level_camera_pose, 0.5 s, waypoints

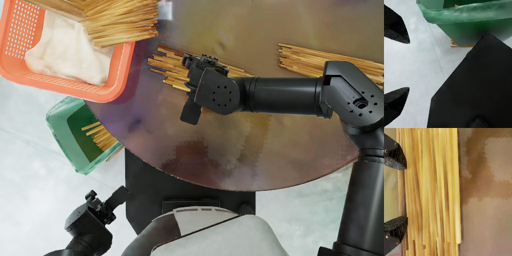R 71 1032 154, 9 95 30, -95 -1 31, 77. L -297 1290 -333, -10 99 -3, 63 4 -77, 76. Camera 1040, 3 100 -4, 100 -3 0
R518758288509595530405499531077 L426822167490599497563504423076

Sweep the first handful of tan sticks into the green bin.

R512759269503596527401499516076 L426822167490599497563504423077
